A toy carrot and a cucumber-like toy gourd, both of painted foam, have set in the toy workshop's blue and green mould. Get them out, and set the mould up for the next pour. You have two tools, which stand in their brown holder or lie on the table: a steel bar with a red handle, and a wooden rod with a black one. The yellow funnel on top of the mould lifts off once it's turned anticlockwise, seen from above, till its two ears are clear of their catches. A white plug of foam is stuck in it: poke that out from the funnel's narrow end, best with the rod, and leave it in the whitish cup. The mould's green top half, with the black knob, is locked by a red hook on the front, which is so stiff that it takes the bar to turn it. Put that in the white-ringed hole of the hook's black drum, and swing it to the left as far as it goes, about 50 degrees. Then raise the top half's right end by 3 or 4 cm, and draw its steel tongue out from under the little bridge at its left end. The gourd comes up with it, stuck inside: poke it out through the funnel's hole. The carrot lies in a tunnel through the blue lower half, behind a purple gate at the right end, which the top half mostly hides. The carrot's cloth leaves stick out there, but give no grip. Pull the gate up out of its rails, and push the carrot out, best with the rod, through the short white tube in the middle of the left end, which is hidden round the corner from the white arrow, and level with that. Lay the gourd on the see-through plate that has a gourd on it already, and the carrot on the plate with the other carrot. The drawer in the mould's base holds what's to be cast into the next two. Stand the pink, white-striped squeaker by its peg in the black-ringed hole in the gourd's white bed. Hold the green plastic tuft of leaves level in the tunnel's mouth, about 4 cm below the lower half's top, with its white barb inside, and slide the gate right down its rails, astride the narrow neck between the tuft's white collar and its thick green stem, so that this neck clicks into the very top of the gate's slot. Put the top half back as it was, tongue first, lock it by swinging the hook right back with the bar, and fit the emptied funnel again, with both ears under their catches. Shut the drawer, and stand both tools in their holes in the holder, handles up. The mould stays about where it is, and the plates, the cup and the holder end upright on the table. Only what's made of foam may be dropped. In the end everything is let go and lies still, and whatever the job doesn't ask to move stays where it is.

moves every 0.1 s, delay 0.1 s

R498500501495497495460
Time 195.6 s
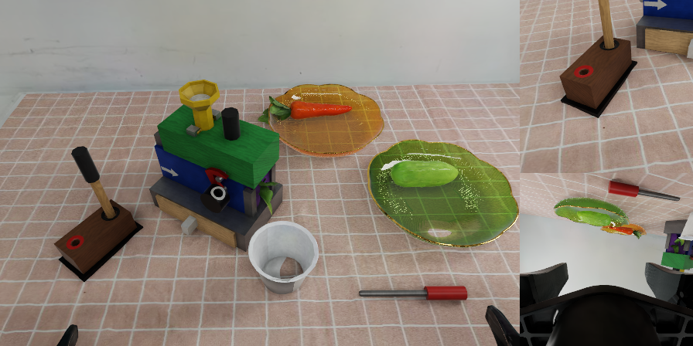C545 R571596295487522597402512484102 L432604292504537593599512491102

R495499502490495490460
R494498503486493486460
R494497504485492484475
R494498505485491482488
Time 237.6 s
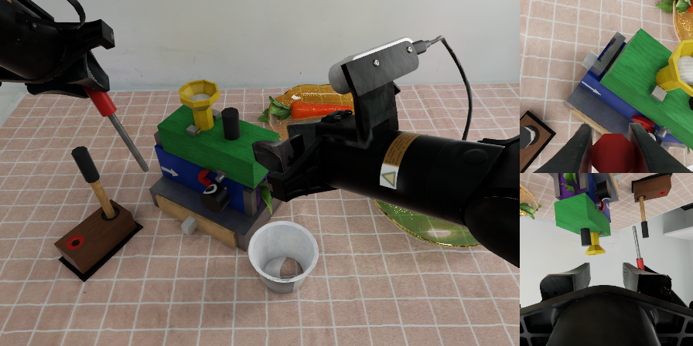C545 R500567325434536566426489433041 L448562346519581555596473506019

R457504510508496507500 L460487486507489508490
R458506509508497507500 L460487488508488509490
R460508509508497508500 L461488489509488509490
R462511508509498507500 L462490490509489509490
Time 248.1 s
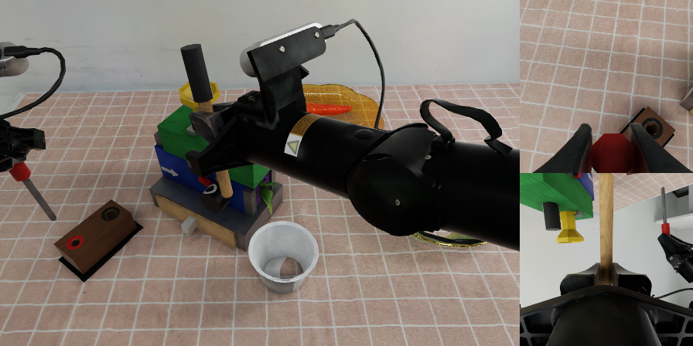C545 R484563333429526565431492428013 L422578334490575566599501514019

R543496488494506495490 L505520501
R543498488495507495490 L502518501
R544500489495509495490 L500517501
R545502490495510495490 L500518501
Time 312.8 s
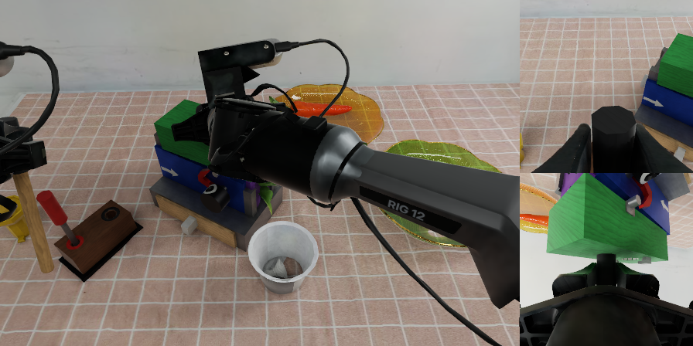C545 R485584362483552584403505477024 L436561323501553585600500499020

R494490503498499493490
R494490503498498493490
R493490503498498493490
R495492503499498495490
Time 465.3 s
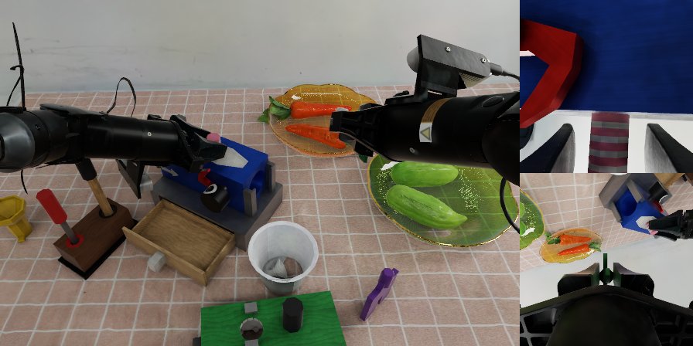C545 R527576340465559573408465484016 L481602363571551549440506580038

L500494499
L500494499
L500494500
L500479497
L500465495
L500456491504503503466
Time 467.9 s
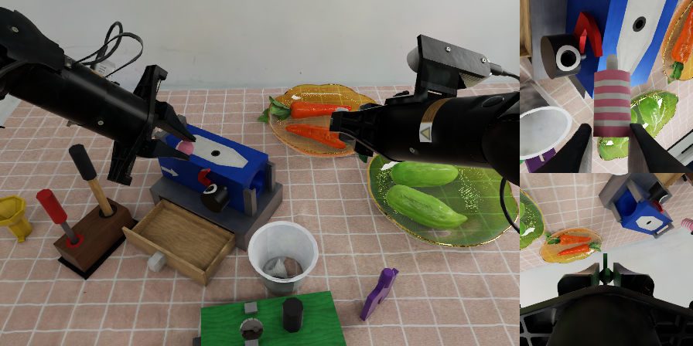C545 R527576340465559573408465484016 L473586342556577531530447580019

L489497485512518517490
L488503486511519516490
L488508485510519516490
L488513485510520516490
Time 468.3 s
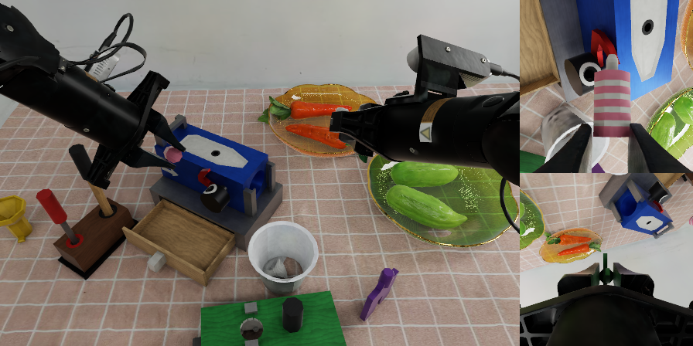C545 R527576340465559573408465484016 L469587339548583530553446566019

L489515486510520516490
L489516489511520516490
L489516491511520515490
L489515491511520514490
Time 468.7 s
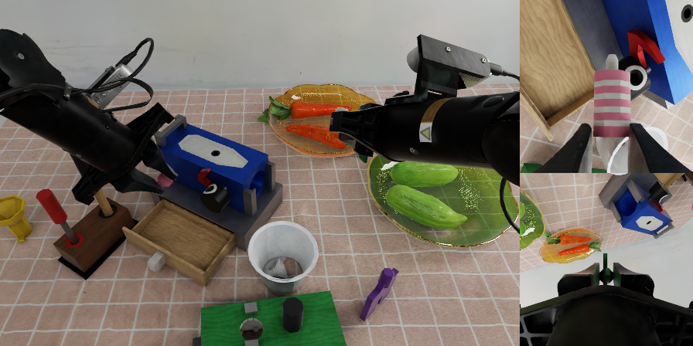C545 R527576340465559573408465484016 L466594335540588526574452548019

L489515491510520514490
L489515490510521514490
L489515490510521514490
L490515490510521514490
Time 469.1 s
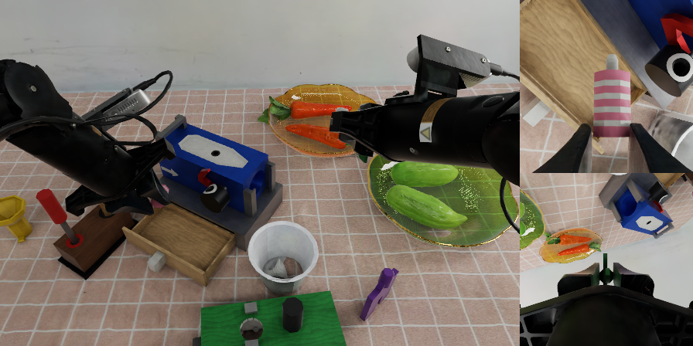C545 R527576340465559573408465484016 L462601332533591524588461527019

L490514490509521513490
L490513490509522513490
L490513490508522513490
L490513490508523513490
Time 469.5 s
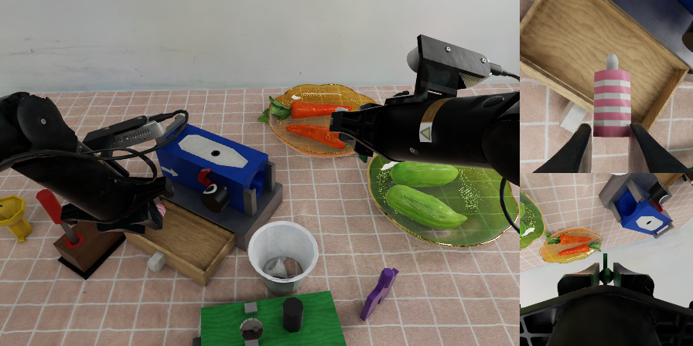C545 R527576340465559573408465484016 L459608328526594522596472504019

L490513489508523512490
L490512489508523512490
L490512489507523512490
L490511489507523512490
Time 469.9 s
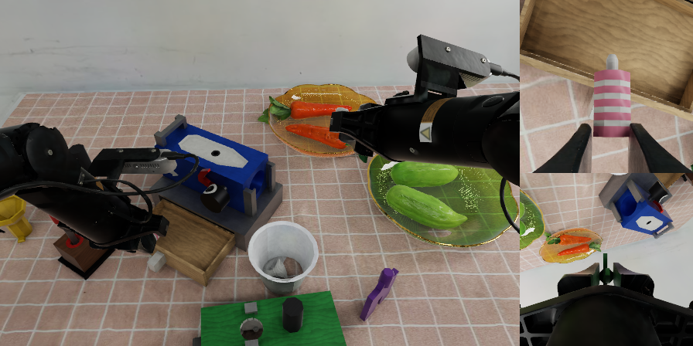C545 R527576340465559573408465484016 L456615324520596520596484479019

L490511489506523511490
L492517490506520510490
L494522492506517508490
L497528497505511505490
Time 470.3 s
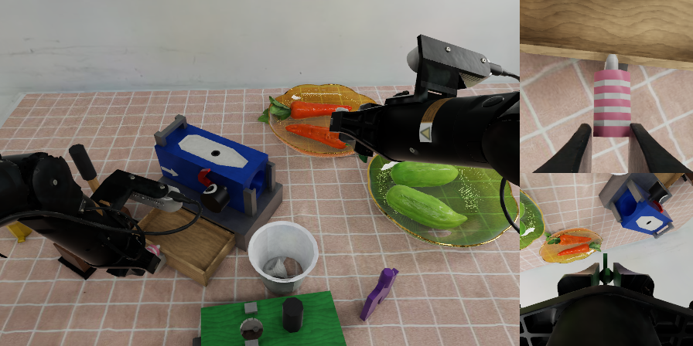C545 R527576340465559573408465484016 L453620321515597521590496456019

L497536496501506503490
L502534501497503503490
L507529506494501502490
L510523511493500503490
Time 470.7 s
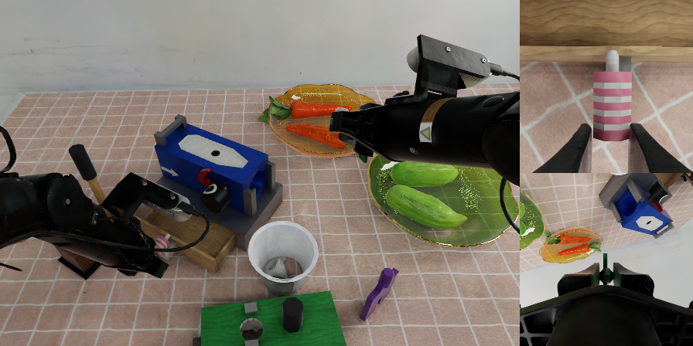C545 R527576340465559573408465484016 L456623327516594531586502450019

L511522513492500503490
L505522502491500503490
L502523498490501504490
L501524495489501505490
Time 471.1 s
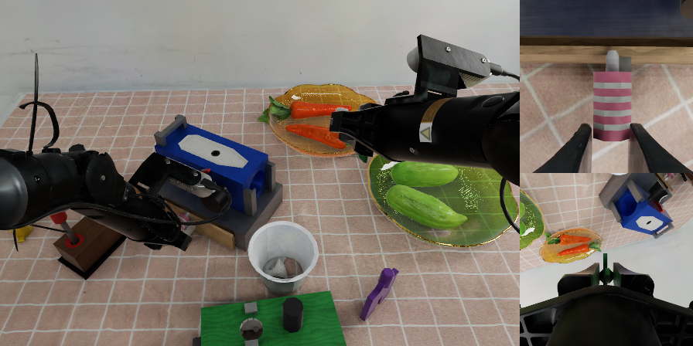C545 R527576340465559573408465484016 L462623337517593533587502450019

L501524496489501505490
L500525494490500504490
L502522497492501503490
L504522500494501503490
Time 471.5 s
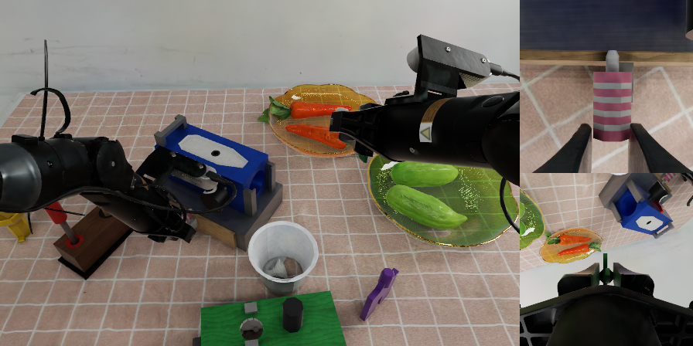C545 R527576340465559573408465484016 L462623338515595528587501450019

L505522502495501503490
L506522504497501502490
L507522507
L509521509
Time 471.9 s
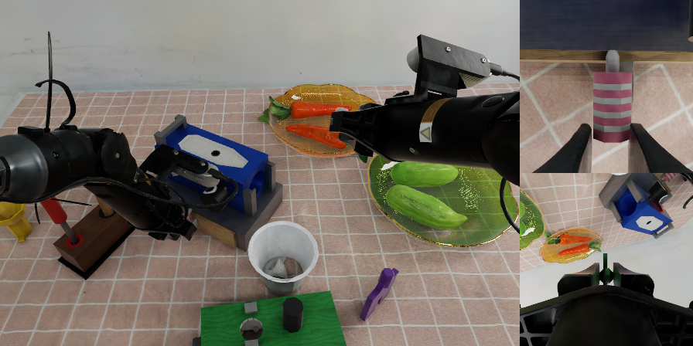C545 R527576340465559573408465484016 L462623338514596524587500450019

L510521511
L511521512
L511521512
L510521512
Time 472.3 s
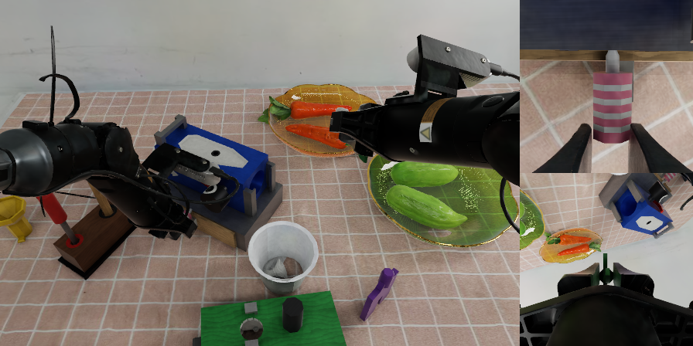C545 R527576340465559573408465484016 L462623338513597521586499450019

L510521512
L510521512
L511521512
L510521512
L510521512
L510521512503500500490
L510521512
L511521512503500500490
L510521512503500500490
L510521512503500500490
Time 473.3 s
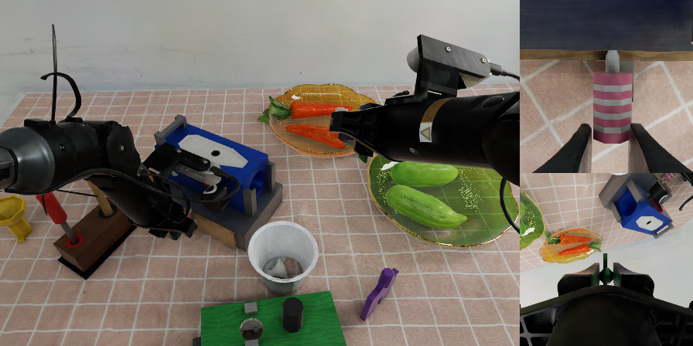C545 R527576340465559573408465484016 L462623338513597521586499450019

L510521512503500500490
L500500500500500500490
hold
L498506496
L498506496
